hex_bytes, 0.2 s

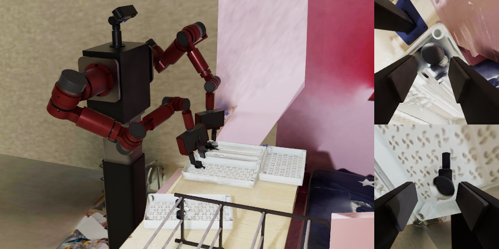R 49 803 1745, 22 97 10, -70 23 -68, 51. L 113 795 1962, 0 100 0, 85 -1 53, 42. Camera 851, 0 34 94, 100 0 0

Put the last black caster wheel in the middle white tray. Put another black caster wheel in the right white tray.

80B8158328008008005577FC80383380080080077E
